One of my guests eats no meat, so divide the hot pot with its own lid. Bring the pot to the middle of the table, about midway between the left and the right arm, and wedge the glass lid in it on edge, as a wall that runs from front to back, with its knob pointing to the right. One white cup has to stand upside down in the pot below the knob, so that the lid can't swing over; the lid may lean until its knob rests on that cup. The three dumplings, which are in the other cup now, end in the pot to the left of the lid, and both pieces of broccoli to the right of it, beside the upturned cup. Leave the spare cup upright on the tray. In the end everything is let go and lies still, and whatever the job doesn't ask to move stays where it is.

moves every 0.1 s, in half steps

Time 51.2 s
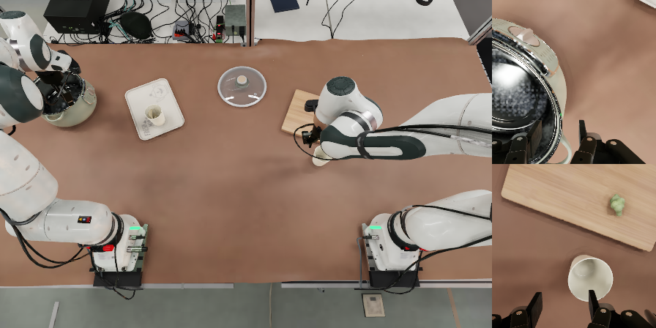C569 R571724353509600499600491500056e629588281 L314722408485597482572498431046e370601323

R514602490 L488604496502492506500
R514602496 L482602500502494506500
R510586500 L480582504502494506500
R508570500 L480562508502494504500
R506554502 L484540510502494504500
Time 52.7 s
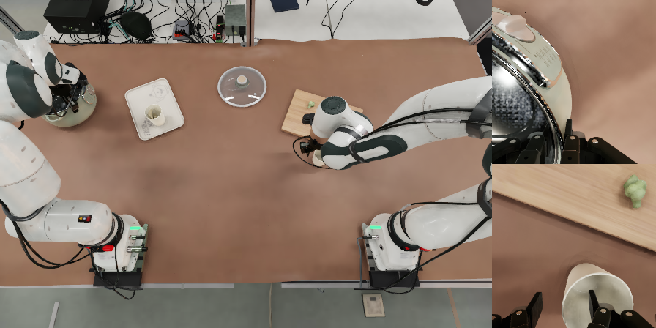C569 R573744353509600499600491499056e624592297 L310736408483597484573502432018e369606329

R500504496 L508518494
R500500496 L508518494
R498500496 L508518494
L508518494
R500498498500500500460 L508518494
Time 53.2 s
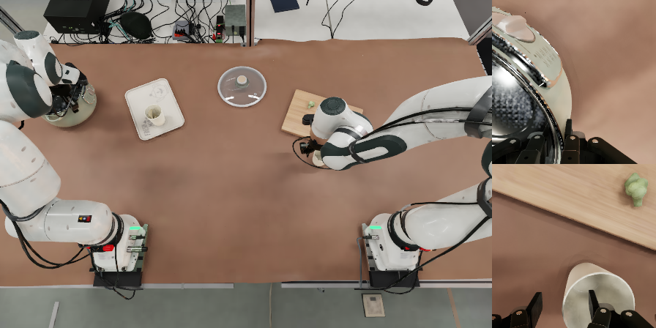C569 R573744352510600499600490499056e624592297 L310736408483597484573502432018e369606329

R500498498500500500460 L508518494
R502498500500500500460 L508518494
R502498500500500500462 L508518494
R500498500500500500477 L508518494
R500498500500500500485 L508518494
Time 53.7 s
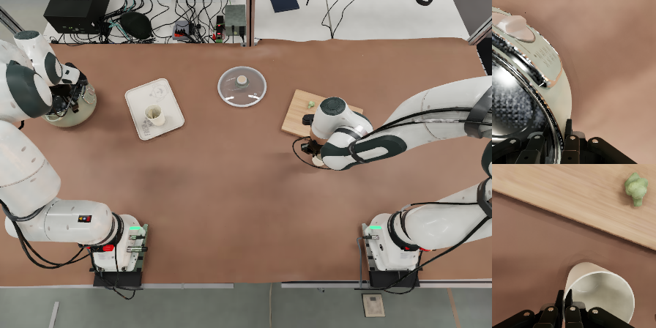C569 R573744352510600499600490499006e624592297 L310736408483597484573502432018e369606329

R500498500500500500495 L508518494
R500498500500500500495 L508518494
R500498500500500500495 L508518494
L508518494
L508518494
L508518494
L508518494
L508518494
L508518494
L508518494
L508518494
L508518494
L508518494
R500474500 L506506496492498496490
R500452500 L504496498488498492490
R502424500500500506495 L502478498482498486490
R502402502500498512495 L498462500480500482490
R504396504500496524495 L510464468482508484490
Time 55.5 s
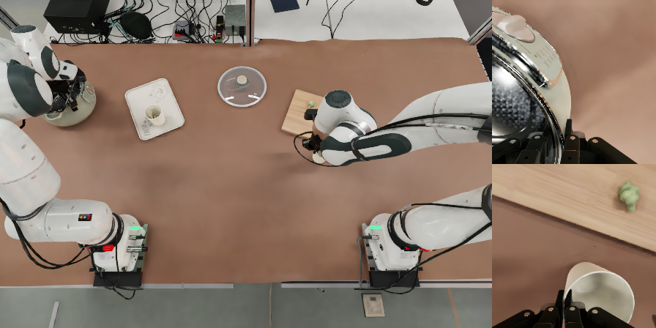C569 R572736354505600498600495498005e627590290 L310734409487597479574496433018e368607330

R510402504500496532495 L521472436486516486490
R518424506502498538495 L539480400490522490490
R520440506502498540495 L555482370490528492490
R516454506502498544495 L571480341490530492490
R510460508502498544495 L583476327490530492490
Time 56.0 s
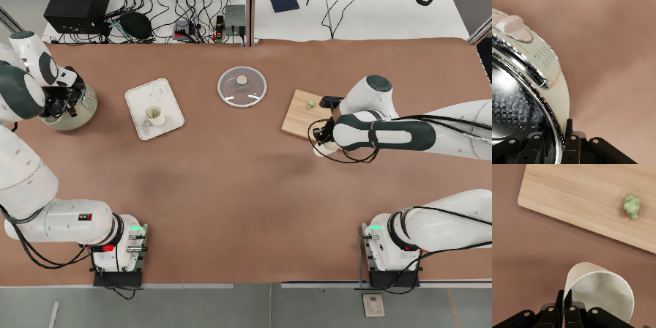C569 R574723356480598498598520499005e634587276 L312735399486597479566493426019e368602324

R508462510502498546495 L587472323490526492490
R506462512502498546495 L585470325492524494490
R506460514504498546495 L583472331494520494490
R504458512502498546495 L585474337496516496490
R502456510502498546495 L591478345496510496490
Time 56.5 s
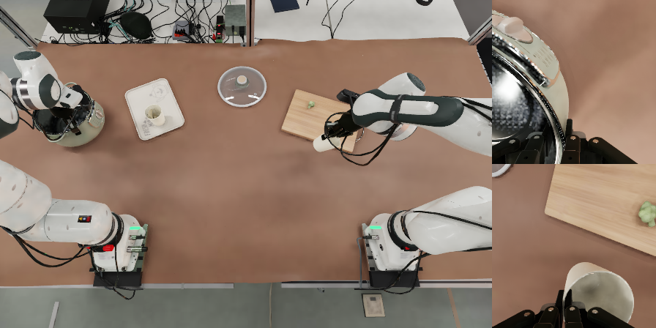C569 R576718359456590499590544499005e639587274 L322733378486596478558490419019e369593308

R500452510502498548495 L597480353498504496490
R498452510502498548495 L601482361498498498490
R498452512502498548495 L605482367498496498490
R498450514502500550495 L611482379498492498490
R498450518502500550495 L615482389498486498490
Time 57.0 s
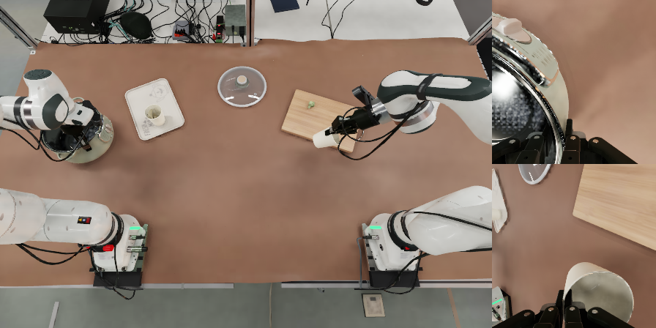C569 R577712361432574498574568499005e644587274 L337733359487597477562490422019e369587289

R498450524504500550495 L619482395498484498490
R502452528504502548495 L621482399496482500490
R504456534502502548495 L627482405496480498490
R508462538502502548495 L631484409496478498490
R510468544502502548495 L635484419498476496490
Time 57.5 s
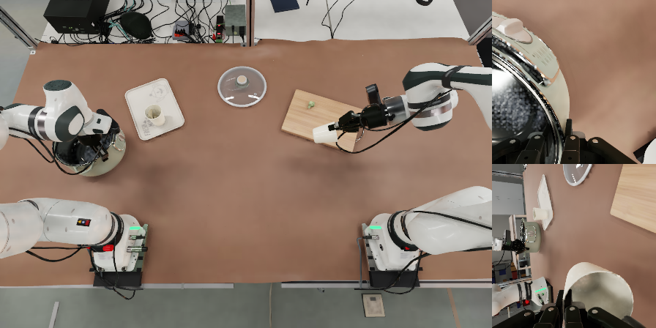C569 R577701361411546498546589500005e646587277 L359732346490596475574491433018e370586275

R512472550502504546495 L637486425498476494490
R512476552502504546495 L637486431498474494490e497508426
R514476552502504544495 L637486435498474494490e497508436
R514478552502504544495 L638486443498476496490
R516478552502504546495 L636486449498476496490
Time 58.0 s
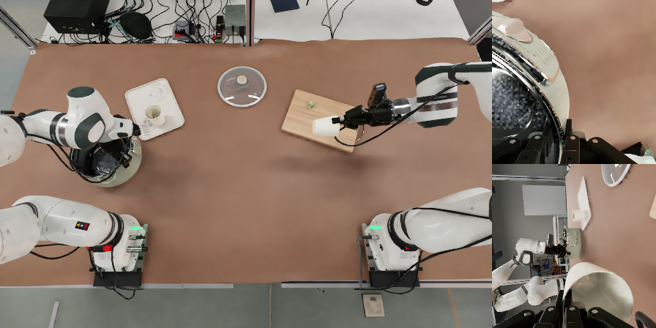C569 R578694364402522498522598499005e644588289 L379732339495596474584491447018e371586269

R516478550502504546495 L638484455498476496490
R518480550502504546495 L638484459498476494490
R520482550502504546495 L636484469500476494490
R520482550502506546495 L636486479500474494490
R520482550502506546495 L636486491500472496490
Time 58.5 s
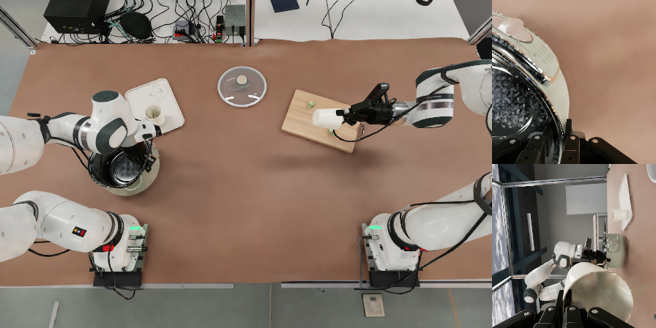C569 R579687368400492497492600499005e639593306 L402732334499596473592490462018e373586269

R520482548502506546495 L638488503500472496490
R518488544502504540495 L640490515500472496490
R514492540502504534495 L644492523500470496490
R512500536504504522495 L644494533498470496490
R510504530504506514495 L644494539498470496490
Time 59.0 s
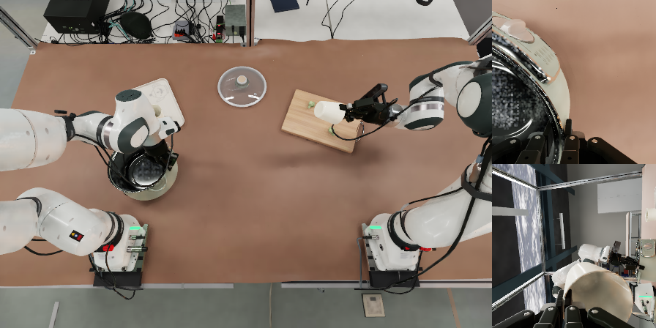C569 R581683371405469498469595498005e636601320 L424731334504597474598491481018e377586275

R510504526504506508495 L646494545500470496490
R510502524502506506495 L646494549500472496490
R510502522502506506495 L648492553500472494490
R510504522502506506495 L648492557500474494490
R508506518502506504495 L651490561502476492490
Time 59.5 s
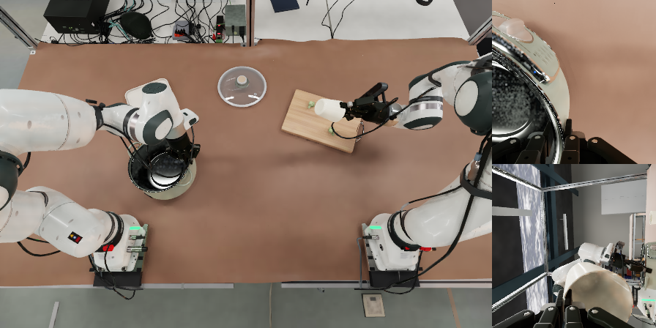C569 R582682373406467499467594500005e637602322 L446732341509596474600492504018e387588288

R506508512 L655488565504476492490
R502508506 L657486569504478492490
R498504502 L661484571504480492490
L661482573506482492490
L661482575506482492490
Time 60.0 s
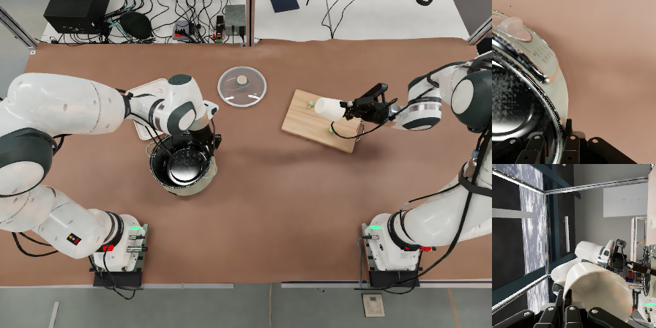C569 R582684375406466500466594501005e637604324 L467732350513596475598492519018e396592300

R498496498 L657482579506484492490
L655480581508486494490
L653480583508488494490
L651478583508490496490
L649478585508490496490
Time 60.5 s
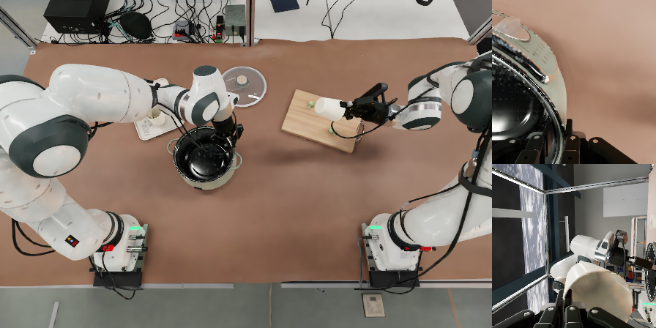C569 R582683375406466500466594501005e637604324 L489733359517596476595491530019e406599310

L647478587508492498490
L645478589508492498490
L645478591510492498490
L645480593510494498490
L647480595512496498490
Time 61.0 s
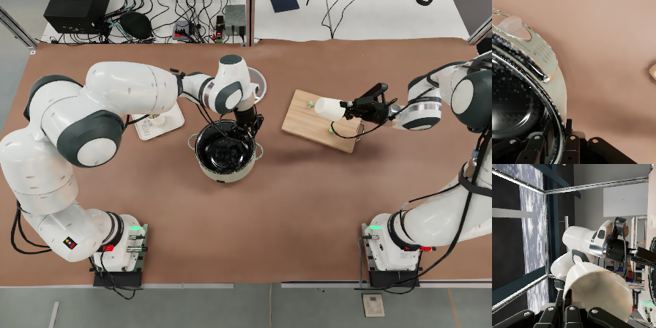C569 R582683375406466500466594501005e637604324 L509732369518595476592492537018e416610318

L647482597512496498490
L647482597512496496490
L633484591512496496490
L617486583514496496490
L587484569514498498490
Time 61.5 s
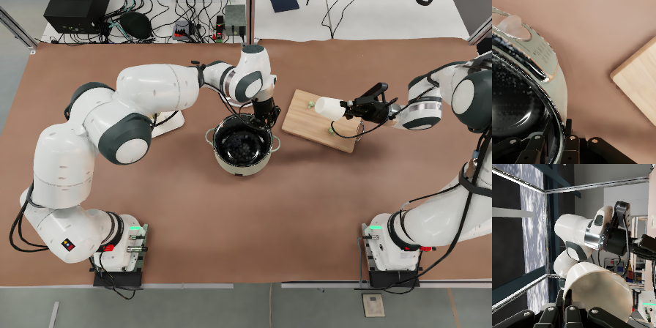C569 R582683375406466499466594501005e637604324 L524732376518595475591493541018e425622324

R500500500 L500500500500500500490
hold
hold
hold
hold
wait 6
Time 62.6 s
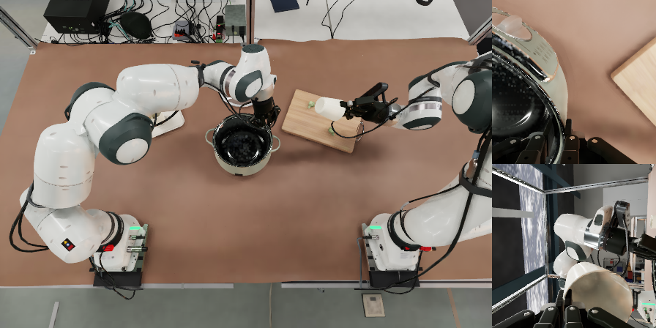C569 R582683375406466500466594501005e637603323 L524732376518595475591494541018e425623324

L508496508506498498490
L516490518512496496490
L528486532516492496490
L538482544520490494490
L550482560520486496490
L559482574518486496490
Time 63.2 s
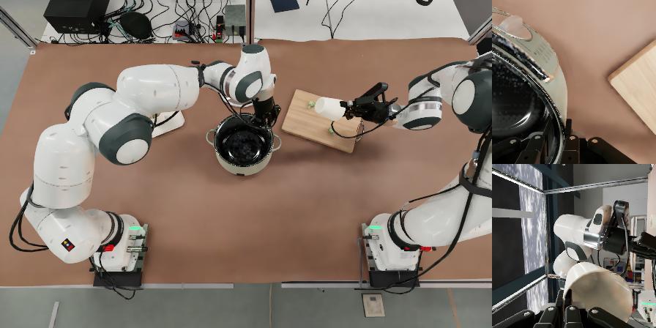C569 R582683375406466500466594501005e637603323 L525732378519595477589493544018e426623324

L563482581518486496490
L567482587516488496490
L559484576516492496490
L549484564514496496490
L500500500500500500490
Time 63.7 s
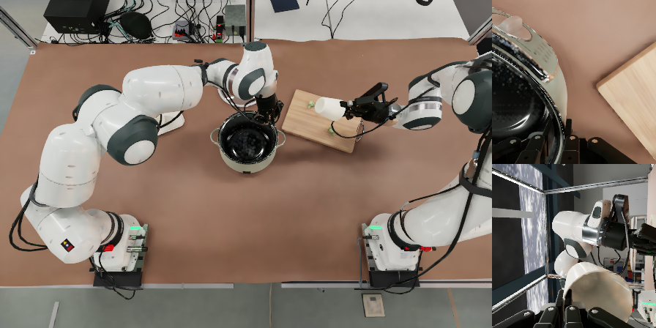C569 R582683375406466500466594501005e637603323 L528732382521595479587492549018e428626325

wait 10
L502510502502500506490
L506518504504500512490
L508528506504498518490
L512538508506498524490
L512538508506498522490
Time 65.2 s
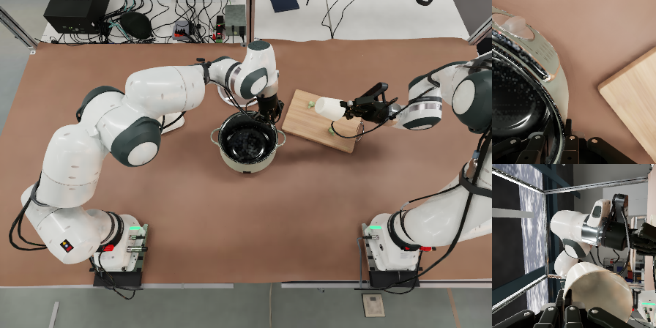C569 R582683375406466500466594501005e637603323 L528732382518596479586495550017e429627325

L512536508506500518490
L508536508506500512533
L506536508506500510533
L506534508506500508533
L506528510506502508524
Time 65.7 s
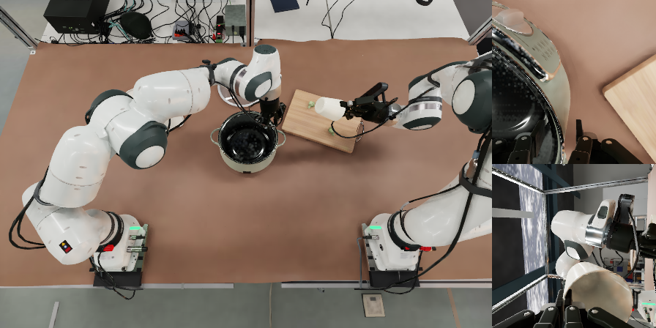C569 R582683375406466500466594501005e637603323 L529735381513597478586500551040e431631325

L504482522510504502511
L498434532512504494500
L494374534516508480539
L488336528518512468539
L498328506524518454539
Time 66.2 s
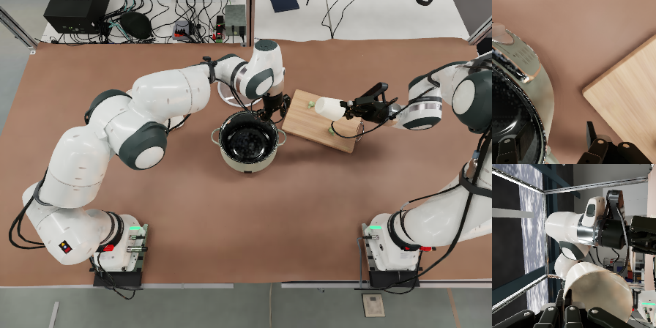C569 R582683375406466500466594501005e637603323 L534727387521597487587488548070e430629324

L506334480524522444526
L508356454524526440513
L506380440524526440500
L506392440526526440500
L506398444528524442500
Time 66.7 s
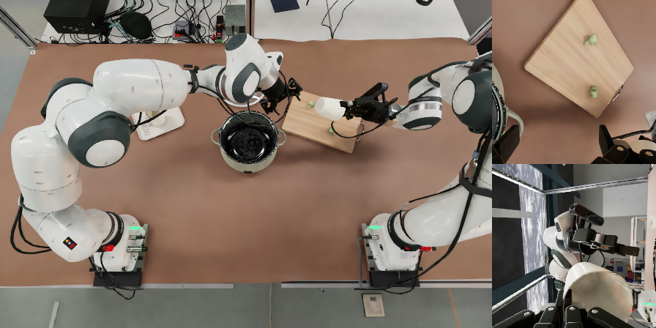C569 R582683375406466500466594501005e637603323 L545705385554584497580450532090e419613319

L506398450530524442500
L506396454532522444500
L508398458534522446500
L510402460534520448500
L504422464528516458500
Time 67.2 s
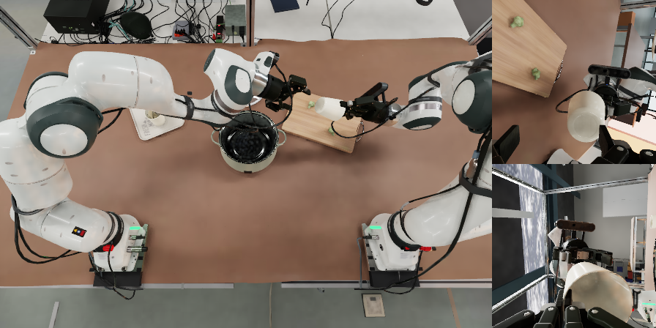C569 R582683375406466500466594501005e637603323 L553684378585553500553415509090e408608322

L504444472522514468500e446510544
L498474480516510482500
L494494486510506492500
L492502486506504496500
L494500484506502498500
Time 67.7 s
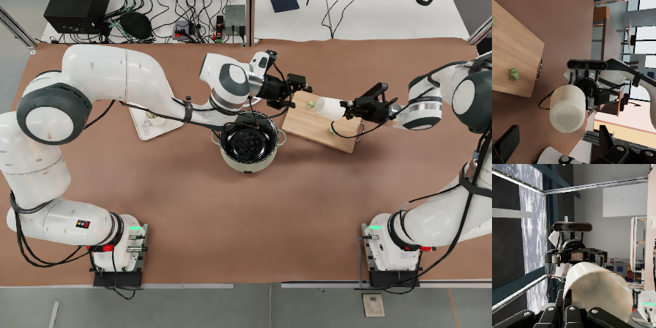C569 R582683375406466500466594501005e637603323 L554680377590544499544410503090e403610328

L494494482506502498500
L494490484506502498500
L492494486506502500500
L490500490
L488506492
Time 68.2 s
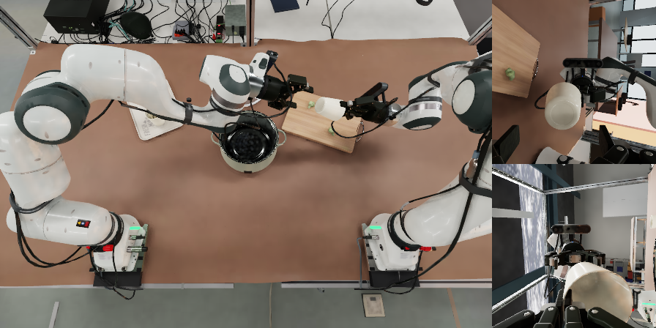C569 R582683375406466500466594501005e637603323 L554678376591542500542409501090e402610328

L490506492
L492502494
L494498496
L494496498
L496496498
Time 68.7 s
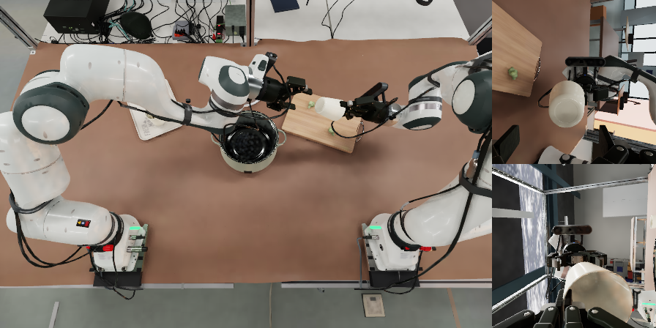C569 R582683375406466500466594501005e637603323 L553679375590543499543410500090e402610328

L496496500
hold
hold
hold
hold
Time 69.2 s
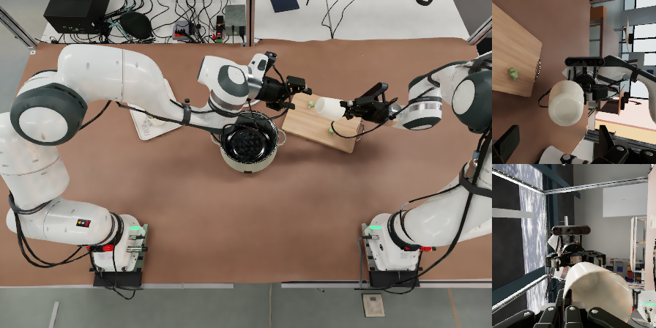C569 R582683375406466500466594501005e637603323 L553678375590543500543410499090e402609327

hold
hold
hold
hold
L504500498
